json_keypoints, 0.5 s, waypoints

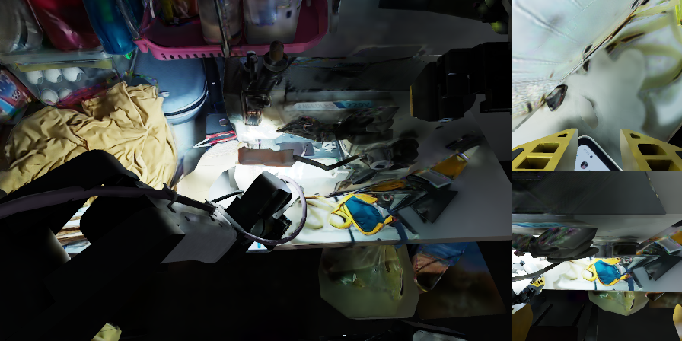R 277 -271 396, 48 0 -88, 1 -100 0, 94. L 274 -73 48, 40 -44 -81, -72 -69 2, 28. Camera 49 -2 649, 49 -5 -87, -6 -100 3
{"right": {"points": [219.5, -272.0, 500.8, 276.7, -214.4, 395.7, 277.6, -328.4, 395.6]}, "left": {"points": [225.8, -20.5, 145.2, 256.4, -89.6, 49.0, 290.7, -56.5, 48.0]}}

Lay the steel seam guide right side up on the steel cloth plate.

{"right": {"points": [219.4, -271.9, 501.0, 276.7, -214.4, 395.8, 277.6, -328.4, 395.7]}, "left": {"points": [242.5, -35.5, 110.5, 274.7, -101.7, 13.0, 307.6, -68.9, 12.7]}}
